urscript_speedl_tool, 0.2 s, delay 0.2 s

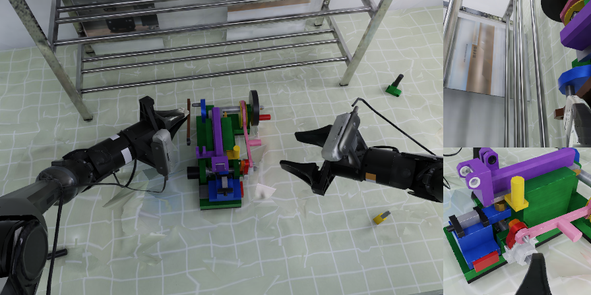R 137 557 297, -79 42 44, 47 -2 88, 60. L -79 565 381, 72 22 66, 4 94 -35, 7. Camera 676, 0 88 48, 100 0 0

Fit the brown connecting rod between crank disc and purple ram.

speedl(in_tool([0.000, 0.000, 0.000, 0.00, 0.00, 0.00]), a=5) # right
rq_move(104) # right
speedl(in_tool([0.004, -0.002, 0.008, 0.00, 0.00, 0.00]), a=5) # left
rq_move(255) # left
